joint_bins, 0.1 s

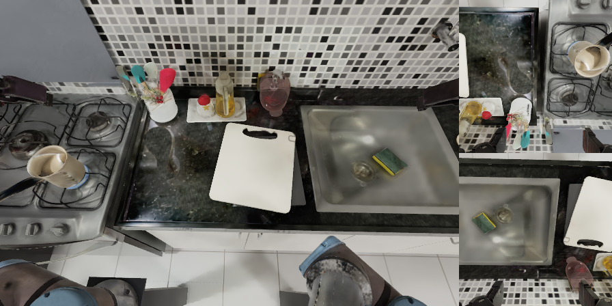R joints 45 -126 111 -94 -70 -41, 373 -385 462, 46 2 -89, -1 100 2, 87. L joints 73 -127 112 -102 -81 -15, 367 397 468, 47 1 -88, 0 100 1, 88. Camera 72 1 806, 49 2 -87, 2 -100 -1

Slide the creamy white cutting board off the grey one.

128 128 128 128 128 128 255 124 136 128 123 126 125 255
